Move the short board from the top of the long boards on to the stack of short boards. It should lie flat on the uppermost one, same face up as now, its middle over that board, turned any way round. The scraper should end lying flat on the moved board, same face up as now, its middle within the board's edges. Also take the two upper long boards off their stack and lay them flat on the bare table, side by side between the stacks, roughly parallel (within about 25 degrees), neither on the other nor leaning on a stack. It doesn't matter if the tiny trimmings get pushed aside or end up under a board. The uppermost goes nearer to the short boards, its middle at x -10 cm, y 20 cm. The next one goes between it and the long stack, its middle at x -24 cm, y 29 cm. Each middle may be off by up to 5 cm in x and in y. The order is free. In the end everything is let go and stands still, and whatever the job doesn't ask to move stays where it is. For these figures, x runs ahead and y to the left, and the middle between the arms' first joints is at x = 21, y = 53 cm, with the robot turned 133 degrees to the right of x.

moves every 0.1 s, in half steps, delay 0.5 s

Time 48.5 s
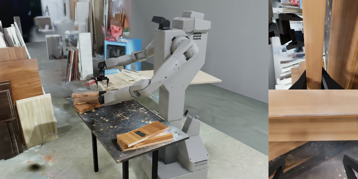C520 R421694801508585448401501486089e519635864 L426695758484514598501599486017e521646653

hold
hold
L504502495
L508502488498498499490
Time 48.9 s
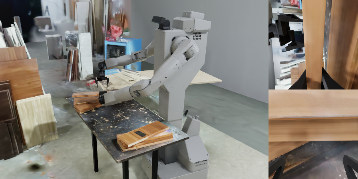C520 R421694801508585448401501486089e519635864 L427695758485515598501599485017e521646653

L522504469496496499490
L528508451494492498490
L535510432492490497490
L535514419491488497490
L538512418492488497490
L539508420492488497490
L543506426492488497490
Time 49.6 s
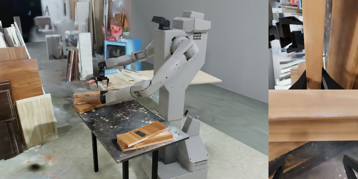C520 R421694801508585448401501486089e519635864 L430695758484515598502599485017e524646649

L546504431494490498490
L543504428494490498490
L541508426491488497490
L540508423490488499490
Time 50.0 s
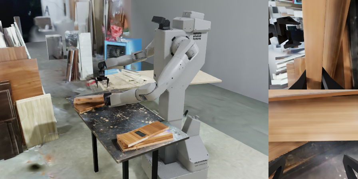C520 R421694801508585448401501486089e519635864 L438697745477521595505598479017e533646634

L542508424492490499490
L543510426492490497490e568494448
L545510427491490497490e571494451
L547512428491490497490
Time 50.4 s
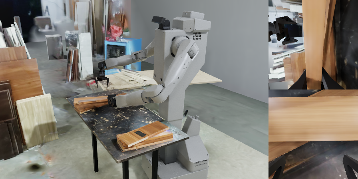C520 R421694801508585448401501486089e519635864 L447698734471526592509597476017e543645621

L552514427490490499490
L548512426490490499490
L546512425490490499490
L548512426488490498490
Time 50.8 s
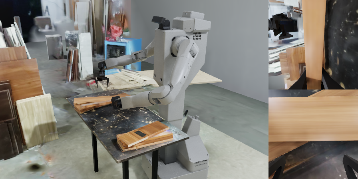C520 R421694801508585448401501486089e519635864 L455698721465530589513595472017e554643611

L549512428490490499490
L551514429491490497490
L552516427491490497490
L551516429489490496490
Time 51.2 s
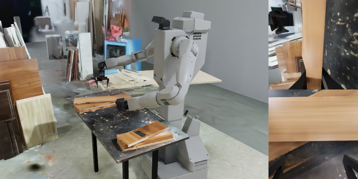C520 R421694801508585448401501486089e519635864 L463699710460535585517594469017e566640602

L543526439490492499490e558486480
L535534449492494499490e548494490
L526548469494496498490
L520556480
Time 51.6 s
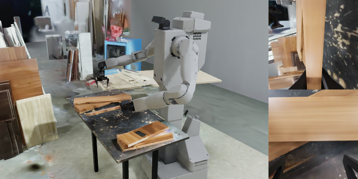C520 R421694801508585448401501486089e519635864 L472700698455540580521592466017e577635596

L509550486
L504540495
L504528501492502499514
L504524501487504495508
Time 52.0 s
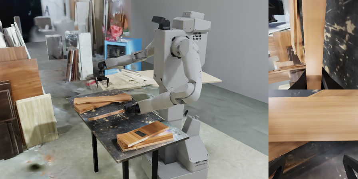C520 R421694801508585448401501486089e519635864 L478704688451543576524590464017e585633592

L507530498477504487522
L510544491466502482514
L514546486464502481518
L517544481466502482510
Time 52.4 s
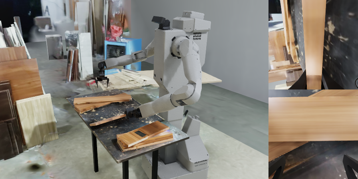C520 R421694801508585448401501486089e519635864 L479712686451545574526589463017e586635593

L523536470475502487508
L529530461482502491500
L534516453486502493500
L538506446487502493500
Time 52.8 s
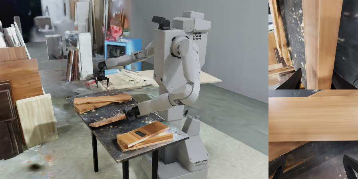C520 R421694801508585448401501486089e519635864 L479715687455557569532582453041e583635594

L534486446489500496500e543474479
L529478449487500495500e542474479
L533490455486500493500
L539506461486502491500
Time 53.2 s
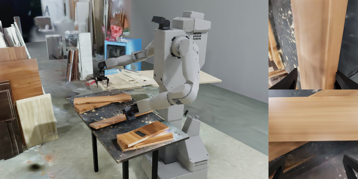C520 R421694801508585448401501486089e519635864 L480717686459566563536575445051e582633593

L531518467486502493500
L526526469487500493500
L522534469487500493500
L523538470486500493500
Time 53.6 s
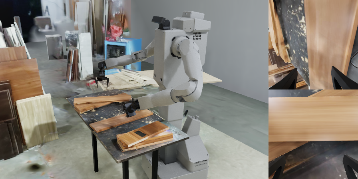C520 R421694801508585448401501486089e519635864 L480705681457564564534577446051e586629590

L523540470486500493500
L523538472487500493500
L521540471487500493500
L514528478491500495500
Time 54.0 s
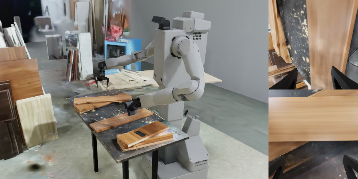C520 R421694801508585448401501486089e519635864 L483703681458564564535577446051e589627588

L511520487493500495500
L506510496
L503504499
hold
hold
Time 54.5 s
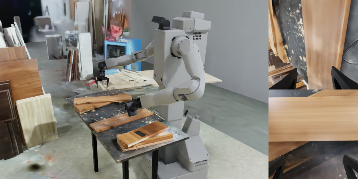C520 R421694801508585448401501486089e519635864 L484705678459567562536574443051e589626588

L496502505502502501500
L490500511
L476498525508506503500
L464494542511508504500
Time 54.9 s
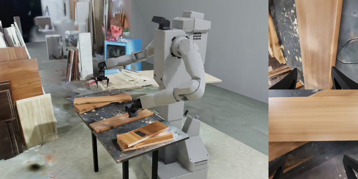C520 R421694801508585448401501486089e519635864 L485706677460569560537573442051e589626588

L450494556515510505500
L444492563516512508500
L440492561514512507500
L440492561514512507494
L439490563517510506494e445542542
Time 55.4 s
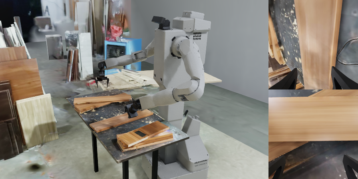C520 R421694801508585448401501486089e519635864 L483708678461568563536574443051e588628589

L439490563517510506500e448542545
L441492564517510506500
L449498567515512505500
L447496564515512505500
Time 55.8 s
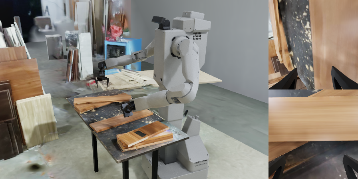C520 R421694801508585448401501486089e519635864 L474708689464560572529580448050e578634594

R500502500 L445494565517512506500
L441490564516512508500
R500502500 L441490564514512507500
R500506500 L443490565515512505500
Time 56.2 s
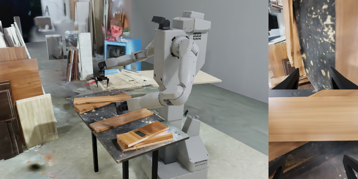C520 R421694801508585448401501486089e519635864 L463706699467549580522587455045e568641602

R500508500 L441490564515512505500
R501508498 L441490564514512507500
R501508496 L442490566514510507500
R501508496500498500500 L442490566517510506500e422494570
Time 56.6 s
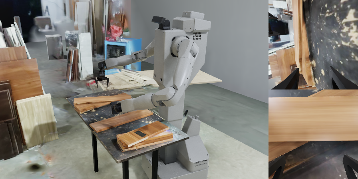C520 R421694801508585448401501486089e519635864 L453706710472539587515592464045e557646612

R499508496 L447494566515512505500e419486573
R499510497 L449500565509510505500
R498510499 L449494567511506506500
R498512499 L469510568508504503500
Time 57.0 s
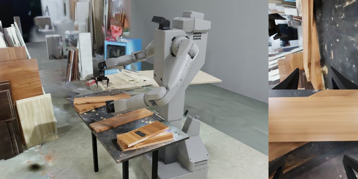C520 R422695801509585448401501485089e519635864 L442705720477529593509596472045e545649624

R498512499 L484522562e466500560
R496512499 L496524552e476500544
R496508499 L493516538
R496506499 L485502529
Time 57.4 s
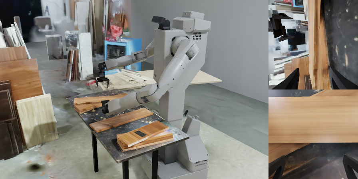C520 R422697800510585448401502485089e519636863 L433706731482520596504598481045e533649637

R496504499 L488502521
R496504499 L494504521
R498504499 L495504520
R498504499 L495502520
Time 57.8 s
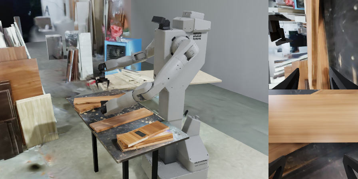C520 R423699801510585448401502485089e519637862 L432711741485518597504598482045e527649648

R498504499 L497504520
R498506499 L499506521
R498504499 L498504516
L499500515
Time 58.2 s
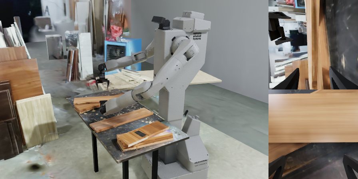C520 R422699800510585448401502485089e519637862 L429712744484518597503598483045e525650652

L499498510
L500498506
L501498504
L501498504
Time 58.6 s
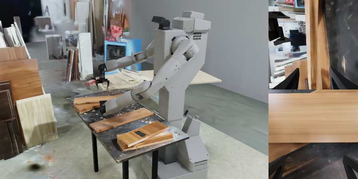C520 R422700800510585448401502485089e519638862 L429713746484518597503598483045e524650655

L499498504
L499498504
L501498504
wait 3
R501510498 L499500502
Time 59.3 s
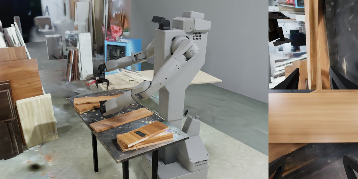C520 R422700800509585448401501485089e519638862 L429714747484517597503598483045e524650656

R501520498 L499500504
R503544497 L499500510497502501500
R504560495 L496500516
R502564494498502499500 L495500520
R503560492 L494500521497500501500
R501542490 L497502520
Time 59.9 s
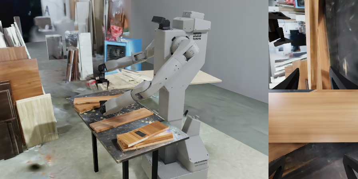C520 R422701800509585448401501485089e519638861 L429713747484517597503599483045e524650657

R501526485 L498504516
R502510477 L499504510
R502500471 L497504508
R505498463 L499504504
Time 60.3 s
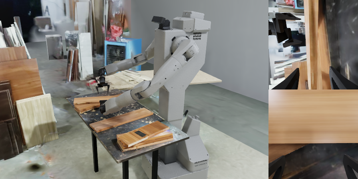C520 R422712800509585448401501485089e519643858 L429714750484518597502598482045e523650659

R507498456
R508498448
R511500440
R514500437
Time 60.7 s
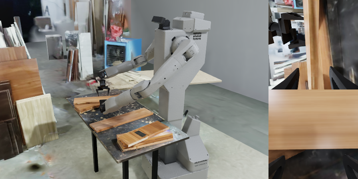C520 R423717798509585447401501486089e519646855 L428714753484519597502598481045e523650661

R513500439
R513500445
R512498449
R509500463 L500500500500500500495
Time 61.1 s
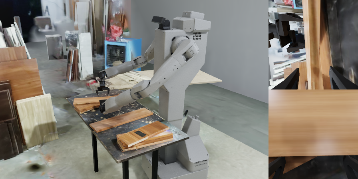C520 R423717791508586449401501486089e519647853 L428714753484519597502598481045e522650662

R507500475 L500500500500500500495
R505500491 L500500500500500500487
R505498498 L500500500500500500490
R502496505 L500494500502500501482
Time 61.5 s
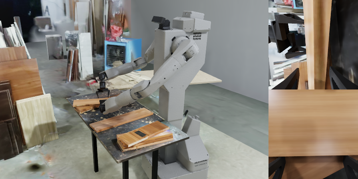C520 R425718782508586449401501486089e519650850 L428715753484519597502598481045e522650662

R500492513 L497488501502500501488
R498486525 L499476502502500501483
R496482535 L499464504502500501486
R493472549 L497458501502500501484
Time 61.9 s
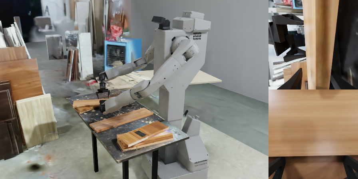C520 R425718779508585448401501486089e518651849 L428715753484520597502598480033e523650662

R494468553 L497464497499502502488
R494462559 L497462497502500501483
R495456562 L495454496504500501483
R494456557 L491448497506498502483
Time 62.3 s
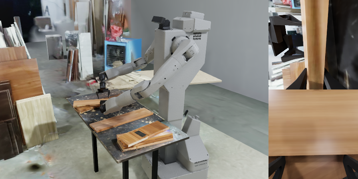C520 R425716780508585447401501485089e519650850 L429715753484520597503598481020e523651661

R496460552 L488446498508498503490
R499470540 L484444498509498503490
R501476532 L482442502509498503490
R501482526 L481442506512498502490
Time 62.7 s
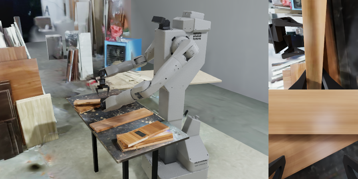C520 R423710790508584447401501486089e519646855 L430711754485522596503597478017e524650656

R501484522 L481440506514498503490
R502488518 L481440506514498503490e487480489
R500488517 L480438508514498503490e485480488
R501488515 L478438507513498505490
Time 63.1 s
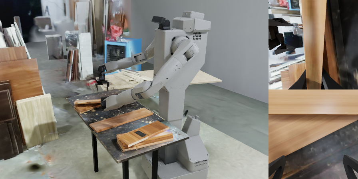C520 R421703799508585448401500486089e519640860 L431710752486526596503597475017e524649652

R501488515 L478438507516496504490
R502490513 L482442508514496503490
R500490511 L482444508514498503490
R501492509 L482446508514498503490
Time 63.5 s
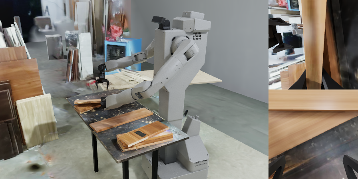C520 R421700802508585447401501486089e520638862 L431709752486527595504596474017e524648651

R502496505 L482446508516498504490
R503498503 L482446508514498503490
R503498503 L482448508514498503490
L482448508514498503490
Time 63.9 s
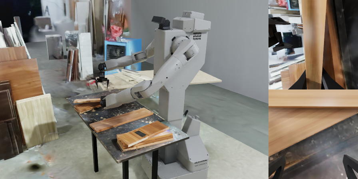C520 R421698804508585447401500486089e520637863 L431707752486527595503596473017e524647650

L483456507512498502490
L490474505508498501490
L499492504
L505502504
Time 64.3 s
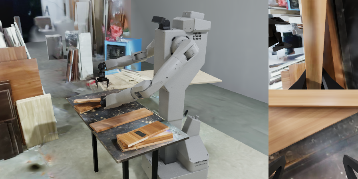C520 R421698805508585447401501486089e520636863 L431707752486526595503596474017e524647650

L505502504
hold
hold
hold
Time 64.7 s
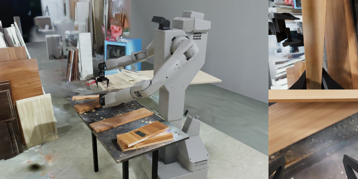C520 R421698805508585447401501486089e520636863 L428700752484520597502598480017e523646649

L506498496498498499490
L510500491496496499490
L523498476494490498490
L529502460491484497490
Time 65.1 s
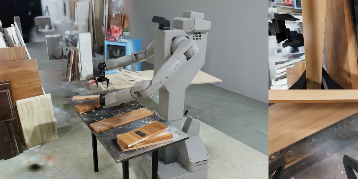C520 R421698805508585447401501485089e520636863 L429701753484520597502598480017e523646649

L545500446489480496490
L552504432485476495490
L551504433487476495490
L553502436489476496490
L553500440487476495490
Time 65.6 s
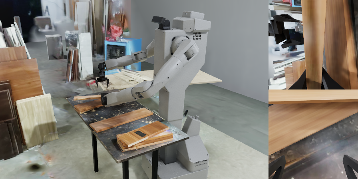C520 R421698805508585447401501485089e520636863 L432700753480523595504597477017e526647644

L554494449487480495490
L552500451486482497490
L546506448486480497490e564504457
L535522455490484499490e554510473
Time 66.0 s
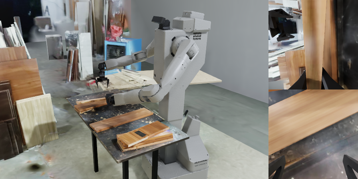C520 R421698805508585447401501485089e520636863 L441700742467533588512595470017e538647628

L531538467492490499490
L519556481492496499490
L512560491
L503552497
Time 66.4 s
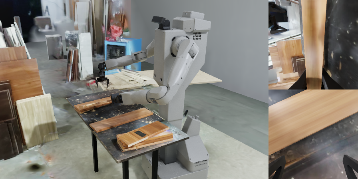C520 R421698805508585447401501485089e520636863 L451700733455541580521591465017e549647617

L499544502
L501528504495502502514
L502520507492502499500
L503524503484502492516
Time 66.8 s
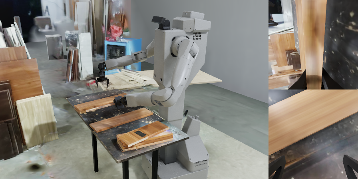C520 R421698805508585447401501485089e520636863 L456707727451545575525590463017e556649615

L508536496473502486506
L509540493467502484514
L510544491464502483512
L514540484469502485512e490502509
